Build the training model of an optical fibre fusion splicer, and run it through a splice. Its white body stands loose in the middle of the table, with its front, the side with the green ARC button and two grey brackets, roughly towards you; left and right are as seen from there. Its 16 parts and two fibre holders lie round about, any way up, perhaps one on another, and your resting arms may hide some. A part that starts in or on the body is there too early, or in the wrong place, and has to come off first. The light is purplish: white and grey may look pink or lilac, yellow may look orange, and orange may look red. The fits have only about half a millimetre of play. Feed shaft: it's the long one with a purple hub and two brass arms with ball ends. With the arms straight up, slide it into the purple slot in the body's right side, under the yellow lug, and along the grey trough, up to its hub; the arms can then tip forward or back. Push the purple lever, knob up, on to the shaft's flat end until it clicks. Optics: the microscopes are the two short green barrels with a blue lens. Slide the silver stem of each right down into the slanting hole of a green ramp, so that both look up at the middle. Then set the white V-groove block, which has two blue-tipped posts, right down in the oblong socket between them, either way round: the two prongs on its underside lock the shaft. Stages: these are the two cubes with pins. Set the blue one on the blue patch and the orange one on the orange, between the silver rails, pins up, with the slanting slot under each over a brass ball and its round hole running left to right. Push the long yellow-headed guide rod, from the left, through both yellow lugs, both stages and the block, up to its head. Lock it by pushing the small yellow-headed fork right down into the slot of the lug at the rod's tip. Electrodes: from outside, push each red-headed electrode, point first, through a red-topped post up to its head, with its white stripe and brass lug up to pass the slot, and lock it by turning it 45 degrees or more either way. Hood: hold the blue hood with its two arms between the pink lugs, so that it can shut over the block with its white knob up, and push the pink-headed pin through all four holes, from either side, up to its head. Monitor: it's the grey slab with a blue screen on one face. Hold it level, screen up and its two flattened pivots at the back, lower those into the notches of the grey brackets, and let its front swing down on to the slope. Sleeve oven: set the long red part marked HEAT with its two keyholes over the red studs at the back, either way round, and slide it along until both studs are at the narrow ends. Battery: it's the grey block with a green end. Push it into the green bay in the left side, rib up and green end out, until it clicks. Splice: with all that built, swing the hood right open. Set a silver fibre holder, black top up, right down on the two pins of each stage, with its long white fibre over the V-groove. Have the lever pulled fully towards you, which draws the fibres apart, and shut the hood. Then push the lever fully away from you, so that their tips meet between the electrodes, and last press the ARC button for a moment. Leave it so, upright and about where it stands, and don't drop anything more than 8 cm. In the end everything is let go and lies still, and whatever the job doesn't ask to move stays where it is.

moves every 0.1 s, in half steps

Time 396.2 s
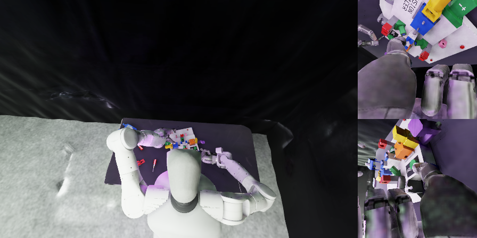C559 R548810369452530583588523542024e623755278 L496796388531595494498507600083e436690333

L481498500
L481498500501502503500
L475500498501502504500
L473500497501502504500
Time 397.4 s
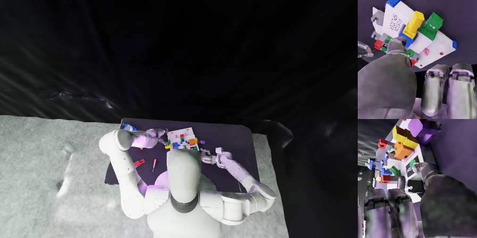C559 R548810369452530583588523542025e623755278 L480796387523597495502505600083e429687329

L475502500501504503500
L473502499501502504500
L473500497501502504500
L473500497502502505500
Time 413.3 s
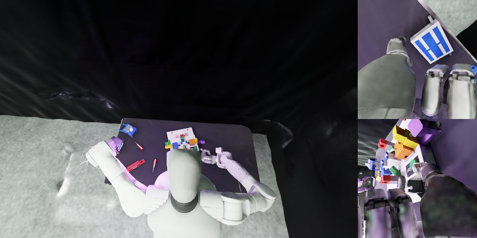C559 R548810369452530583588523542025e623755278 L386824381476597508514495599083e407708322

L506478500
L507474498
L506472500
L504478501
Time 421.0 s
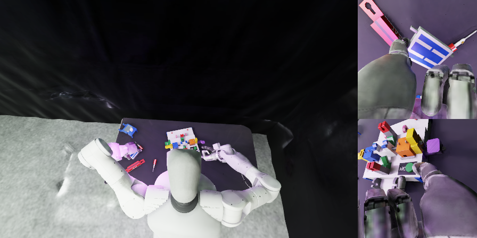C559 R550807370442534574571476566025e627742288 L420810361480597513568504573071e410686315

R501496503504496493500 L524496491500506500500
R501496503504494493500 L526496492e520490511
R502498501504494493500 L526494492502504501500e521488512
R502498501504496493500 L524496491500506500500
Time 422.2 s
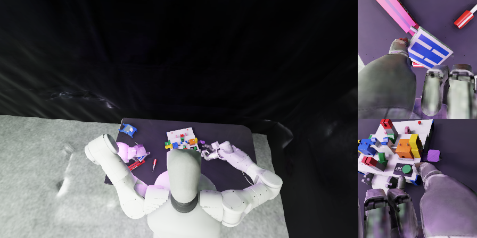C559 R551805371439535571558459570025e627737291 L437808355482597516577504564071e419681319

R500498500504496493500e501480511 L526496492500506500500
R502498501504494493500e500476513 L525496494500506500500
R502494505506494494500 L525496494500506500500
R499496502504496493500 L525498494500506500500
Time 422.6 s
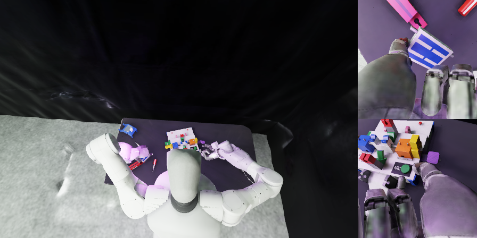C559 R552805371438536570553453571025e628733293 L443807354483597517580504560071e421680319

R500498500504496493500 L525498496
R500498500504494493500 L525498494502504501500
R500498500504494493500e498482512 L525496494502506501500e522494510
R500498500504494493500e498480512 L525496494500506500500e524494510
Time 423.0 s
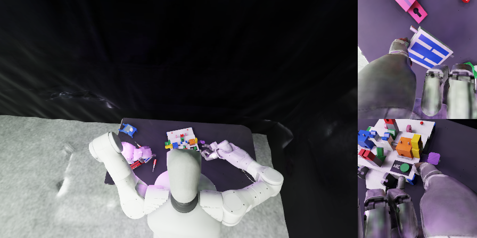C559 R552804371438538568547448571025e627731294 L449806352483597518582504557071e424679321

R501494504504496493500 L527498494500506500500
R501498503504496493500 L527498494500506500500
R501500503504494493500 L527498494500506500500
R500498500504494493500 L525498496500506500500
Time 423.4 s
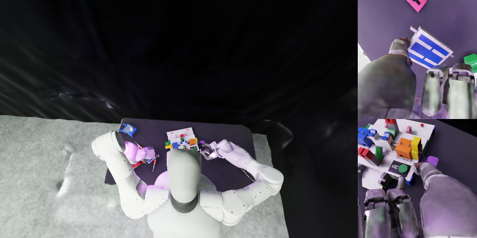C559 R552804372437538567542443571025e627730295 L455806351484597519585504553071e427679322

R500498500504496493500e499480510 L523498495
R502500501504496493500e498478512 L525498496500504500500
R501494504506494494500 L527498496500506500500
R499496502506494494500 L527498496500506500500
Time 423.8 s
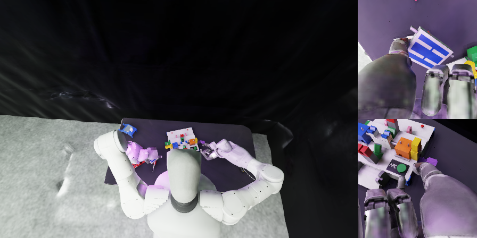C559 R553804372437539567537439570025e627727296 L459805350485597519586504550071e428678323

R500498500504494495500 L527498494500506500500
R502500501504496493500 L527500494500506500500
R500498500504496493500 L527500496500506500500
R500498500504494493500e496478511 L525498496
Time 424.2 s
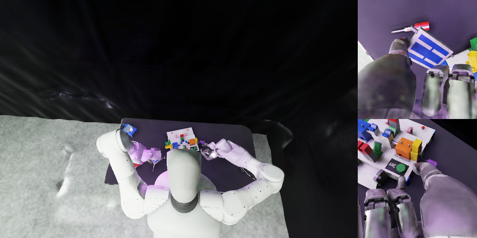C559 R553803372436540566530435569025e627726297 L466805349486597520589503546071e431678324

R502498501504494493500e495476513 L525498496500504500500
R501494504506496494500 L526500498500506500500
R499498502504496493500 L526500498499506502500
R499498502504494493500 L527498496499506502500
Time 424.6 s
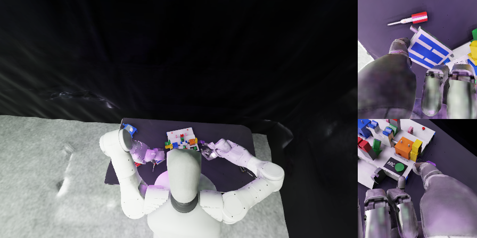C559 R553803373436541565524431568025e626723299 L472804349486597521591504542071e434678325

R501498503504494493500 L527498496498506499500e501504504
R500500500504494493500e495480509 L527500496498506499500e499506504
R500500500504494493500e494478511 L528500497500506500500
R499496502506496494500 L524500498
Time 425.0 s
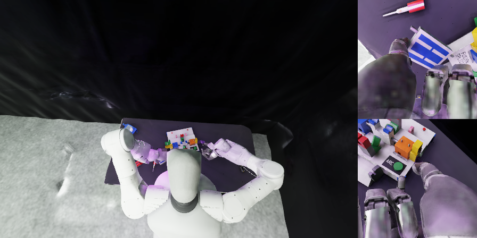C559 R553803373435542563518427566025e626720300 L478804348487597521592504538071e435679326

R500496500506496494500 L523500500500504500500
R502498501504494493500 L528500499500506500500
R501500503504494493500 L528500499500506500500
R500498500504496495500e494480511 L526500498500506500500
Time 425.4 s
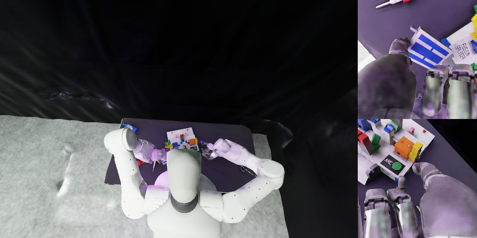C559 R553802373435543563512424564025e625719300 L484804348489597522594503534071e438680328

R502498501504496493500e492476510 L526500498500506500500
R501496504506494494500 L528500499500506500500
R499498502506494494500 L528500499500506500500
R500498500504496493500 L523502500499506502500
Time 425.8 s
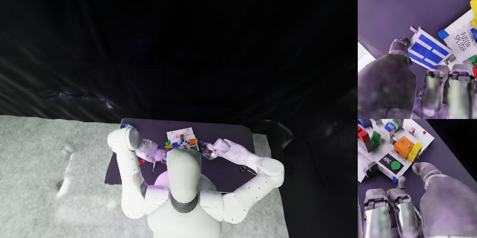C559 R554802373435544562506421562025e624716302 L490804348490597522595503530071e442680329

R502498501504496493500 L523502501499506502500
R502498501506494494500 L527502501500506500500
R500500500504494493500e492480510 L527502501498506499500
R499500502504494493500e490478511 L527502503498506499500
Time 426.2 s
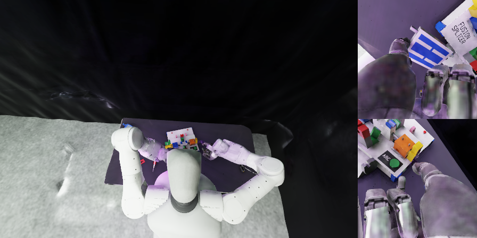C559 R554802373435545561500420559025e624714303 L494804348490597522596504526071e445681330

R499496504506494494500 L527502503500506500500
R502498501506496494500 L527502501
R502498501506496494500 L527502503500506500500
R502498501504494493500 L525502502500506500500
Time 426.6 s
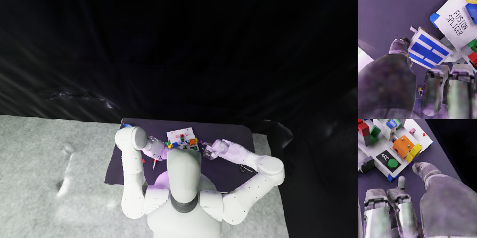C559 R554801374434545560493417555025e623712303 L501805349491597523598503522071e448683332

R502498501504494493500e490482509 L527502503500506500500
R500498500504496493500e490480509 L526502505500506500500
R499496504506496494500 L526504505500506500500e501514509
R499500502504494495500 L526504505500506500500e499516510
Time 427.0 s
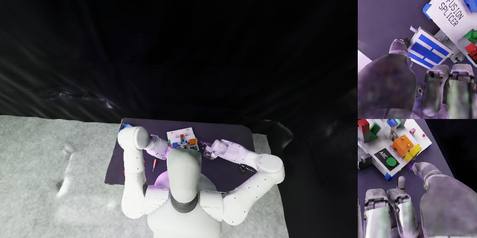C559 R555801374434546560487415552025e622709305 L507805350493597524598503517071e451685333

R500500500504494493500 L526502505498506499500
R500498500506494494500 L526502505
R502498501506494494500 L528504505500504500500
R501498503504496493500e491484508 L526504505499506502500
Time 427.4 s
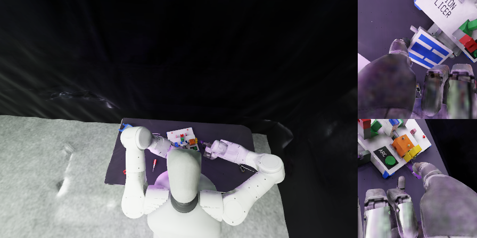C559 R555801374434547559481414548025e621708305 L513806352494597523599503514071e453687335

R499498502504496493500e489482509 L524504504499506502500e497520509
R499498502506494494500 L523506506500506500500e492524512
R502498501506494494500 L525508506500506500500
R500498500506494494500 L526506505500506500500
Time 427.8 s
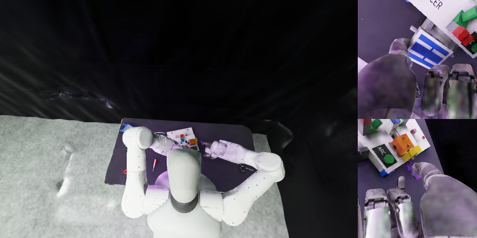C559 R555800374434548558476414544025e620706306 L517807353494597524599504510071e454690336

R499498502507494492500 L526506505
R502498501505494491500e489484509 L526508505498506499500e499526510
R502500501504494493500e489482509 L526508505500506500500e494528511
R499496504510490491500 L514516503
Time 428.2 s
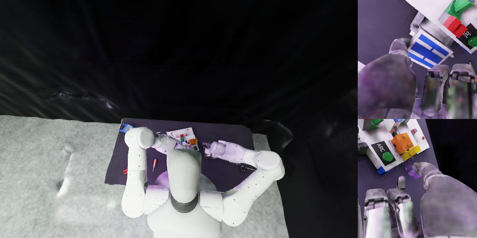C559 R556800374435549557469413539025e618704307 L523808354495597524600503506071e455695338

R501496503514486484500 L504524499
R504498501514486484500 L504526499
R503496503515484482500 L503514499e489524507
R503496503518480477500 Le479518506
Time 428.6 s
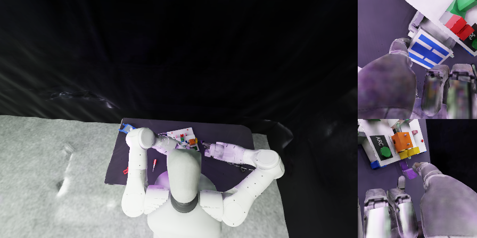C559 R556799375435552555452415523025e616701309 L524812354495597524600504505070e455699340

R503496503521478475500e476474515
R505496504521478475500e473472516
R503494503520478477500
R503496503520480477500
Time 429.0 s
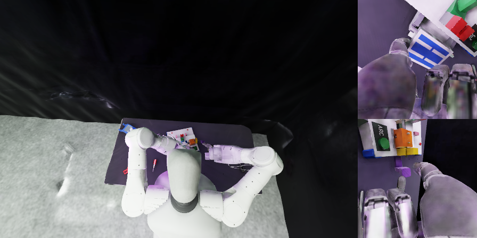C559 R557798376435555553437423503025e612697311 L524812354495597524600503506070e454700340

R503496503520478477500
R503496503520478477500e469478517 Le487512502
R505496504521478475500e464476519 Le484512503
R503496503519478475500
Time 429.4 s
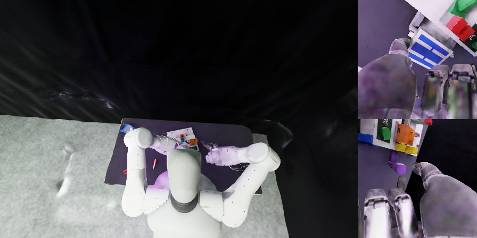C559 R558797377437559551424439478025e606693315 L524812354495597524600504506070e452701340

R503496503520478477500
R503496503520478477500
R504498501518478477500e471490516
R504498501518476477500e471492516
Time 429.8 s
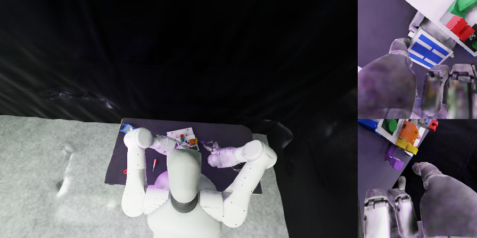C559 R559797377439562550421457456025e602692318 L524812354495597524600504506070e452702340

R503496503520476477500
R503498503520476479500
R503500503518476479500
R505498504518476477500 Le491508501
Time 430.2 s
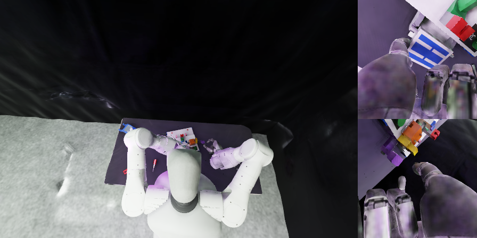C559 R560796378441565548425479437025e598691320 L524812354495597524600504505070e451702340

R506498502518476477500 Le491510501
R504498501518476477500e449490521
R504498506512474479500
R502498505505486487500
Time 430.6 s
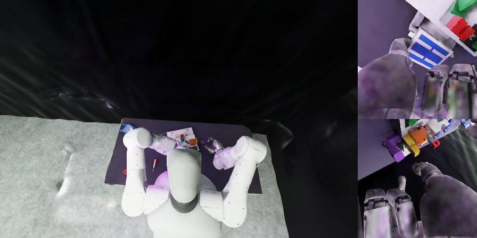C559 R561795379443569545436496424025e591690323 L524812354495597524600504506070e450703341

hold
hold
hold
hold
R502498501504490495500
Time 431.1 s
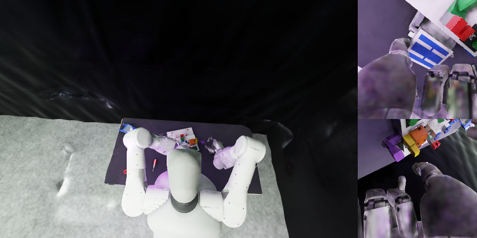C559 R561795379443569544436497423025e590690323 L524812354495597524600504506070e450703341

R501498503504490495500
hold
hold
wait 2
R502498501502494494500
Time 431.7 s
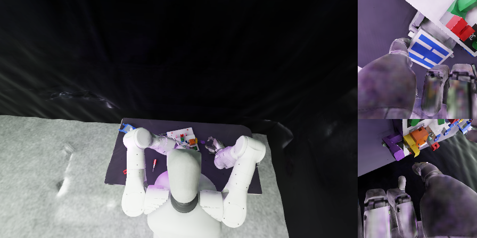C559 R562795379443570543439500420025e590690323 L524812354495597524600504506070e450703341

R502498501502494494500
hold
hold
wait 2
L502488501500502500500
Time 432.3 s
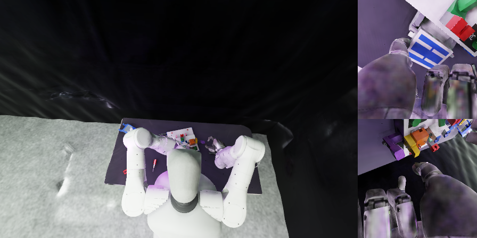C559 R562795379444571542442502419025e589689323 L524812354495597524600504505070e450702340

L502476501498504499500
L499484502
L499498502
L500506500
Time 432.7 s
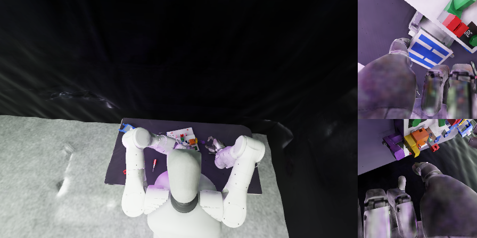C559 R562795379444571542442502419025e589689323 L524809354496597523600503504070e449701340

L500508500
L502508501
L502508501
L501508498
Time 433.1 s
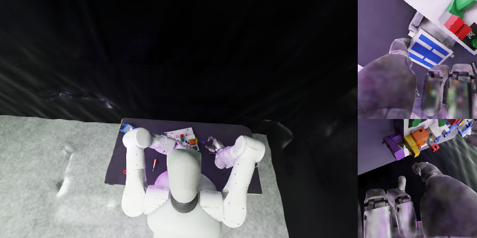C559 R562795379444571542442502419025e589689323 L524812354496597523600503504070e450702340

L500508500
L502506501
hold
hold
